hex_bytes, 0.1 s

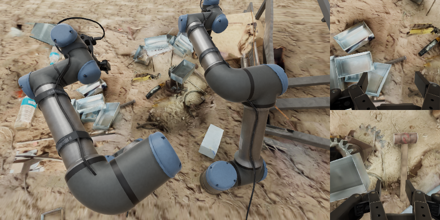R 228 716 882, 0 100 0, 80 0 60, 43. L -317 621 605, 0 93 37, 99 -5 13, 78. Camera 977, 1 84 54, 100 -1 0

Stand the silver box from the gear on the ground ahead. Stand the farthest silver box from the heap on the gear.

7BA76E7A17A78779528E08B479C91882478E7334C1
